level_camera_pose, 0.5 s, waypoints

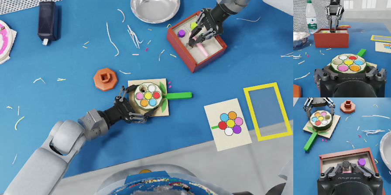R 148 945 452, -46 87 -21, -40 0 91, 21. L 10 1000 283, 79 33 52, 55 0 -83, 90. Camera 1021, 0 96 27, 100 0 0
R537736363454587479460500591021 L502750321579533552555500417090

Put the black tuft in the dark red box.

R536738363454587479460500591000 L502750321578534552556500417049
